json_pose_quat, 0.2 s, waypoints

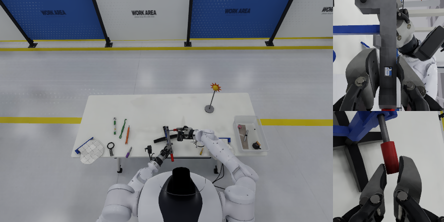R 530 -18 134, 44 78 -45, 78 -9 61, 17. L 387 44 157, 81 -58 -6, 3 -6 100, 22. Camera -94 26 1335, 55 3 -84, 2 -100 -3
{"right": {"position": [0.530, -0.018, 0.134], "rotation": [0.077, -0.525, -0.669, -0.520], "gripper": 0.017}, "left": {"position": [0.387, 0.044, 0.157], "rotation": [0.602, 0.653, 0.324, 0.325], "gripper": 0.022}}

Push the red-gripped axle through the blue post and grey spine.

{"right": {"position": [0.529, -0.013, 0.134], "rotation": [0.076, -0.525, -0.669, -0.521], "gripper": 0.000}, "left": {"position": [0.387, 0.044, 0.156], "gripper": 0.000}}
